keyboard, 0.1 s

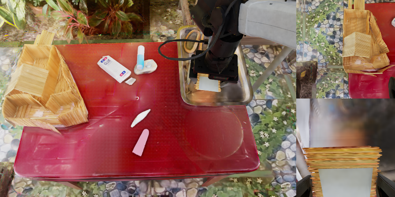R 170 503 307, 5 100 1, 98 -4 -18, 72. L -364 250 223, -2 88 47, 100 1 3, 98. Camera 568, 0 89 45, 100 0 0

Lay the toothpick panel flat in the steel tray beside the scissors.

R> f2 x11
